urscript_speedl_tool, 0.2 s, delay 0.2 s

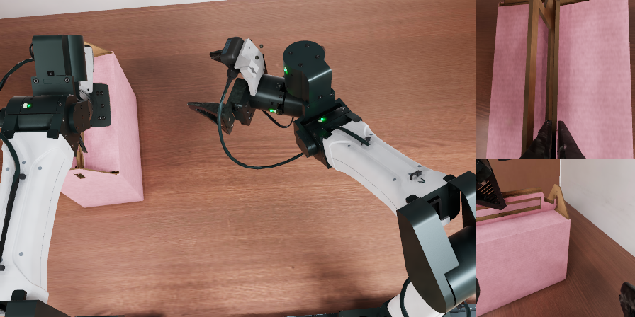R -61 662 368, -93 19 32, 33 2 94, 96. L -277 681 340, -26 82 50, 97 22 14, 2. Camera 909, -1 94 33, 100 1 0

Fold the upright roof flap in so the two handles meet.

speedl(in_tool([0.000, 0.000, 0.000, 0.00, 0.00, 0.00]), a=5) # right
rq_move(0) # right
speedl(in_tool([0.002, 0.002, 0.001, 0.00, 0.00, 0.00]), a=5) # left
rq_move(209) # left
